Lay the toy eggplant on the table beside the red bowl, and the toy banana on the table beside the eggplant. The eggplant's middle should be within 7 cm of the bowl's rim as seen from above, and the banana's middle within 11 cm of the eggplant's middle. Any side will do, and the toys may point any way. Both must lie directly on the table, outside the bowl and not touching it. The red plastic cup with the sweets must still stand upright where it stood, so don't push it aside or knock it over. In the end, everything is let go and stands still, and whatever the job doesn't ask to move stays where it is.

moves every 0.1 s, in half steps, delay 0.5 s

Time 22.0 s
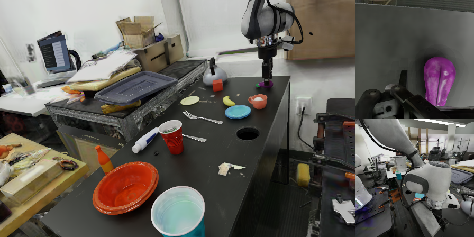C528 R582603483500600499454500411078e596456401

R497506501
R497502501
hold
R499500502502500501460
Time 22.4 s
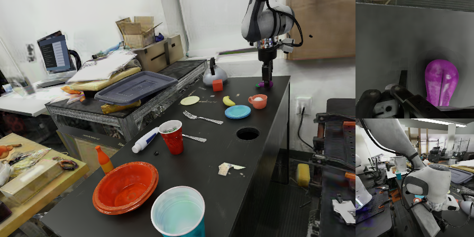C528 R582605483500600499454500411078e596458402

R499500502502500501460
R500500500500500500460
R499500497500500500460
R499500497500500500460
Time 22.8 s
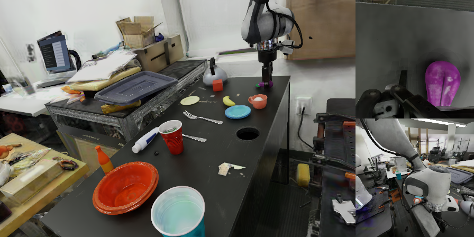C528 R582607483500600499454500411078e595459402

R499500497500500500460
R499500497500500500465
R499500497500500500467
R499500497500500500467
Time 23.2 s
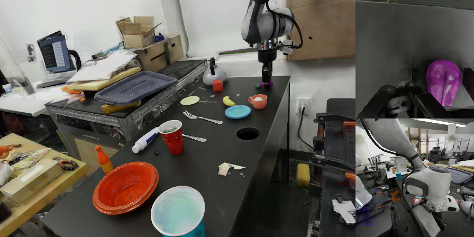C528 R582606484500600500454500411050e595459402

R501500498500498500467
hold
hold
hold
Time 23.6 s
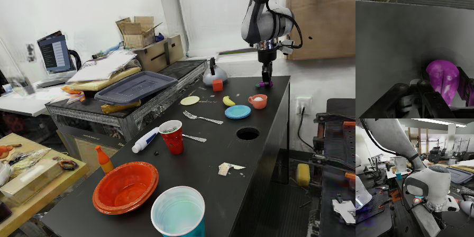C528 R582606484500600500454500411034e595459402

hold
hold
hold
hold
hold
